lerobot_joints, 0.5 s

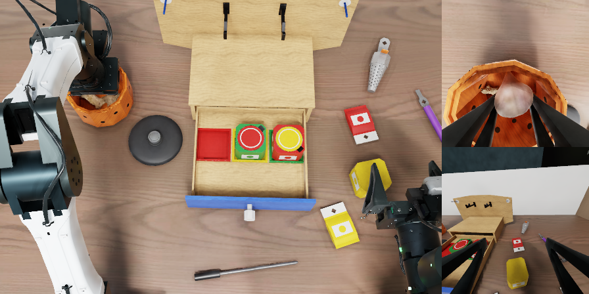R joints -2 1 1 -5 -6 1, 242 -245 193, 100 5 -7, 5 -100 -3, 91. L joints 5 128 96 -47 1 6, 470 299 50, 21 1 -98, 1 -100 0, 45. Camera 11 34 915, 35 2 -94, 1 -100 -2
{"right_j1.pos": -2.4, "right_j2.pos": 0.8, "right_j3.pos": 1.1, "right_j4.pos": -4.6, "right_j5.pos": -6.3, "right_j6.pos": 1.0, "right_grip.pos": 100, "left_j1.pos": 4.9, "left_j2.pos": 127.9, "left_j3.pos": 96.4, "left_j4.pos": -46.6, "left_j5.pos": 0.6, "left_j6.pos": 5.6, "left_grip.pos": 50}

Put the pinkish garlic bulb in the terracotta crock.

{"right_j1.pos": -2.4, "right_j2.pos": 0.8, "right_j3.pos": 1.1, "right_j4.pos": -4.6, "right_j5.pos": -6.3, "right_j6.pos": 1.0, "right_grip.pos": 100, "left_j1.pos": 5.2, "left_j2.pos": 128.2, "left_j3.pos": 94.5, "left_j4.pos": -46.4, "left_j5.pos": 0.3, "left_j6.pos": 4.5, "left_grip.pos": 43}
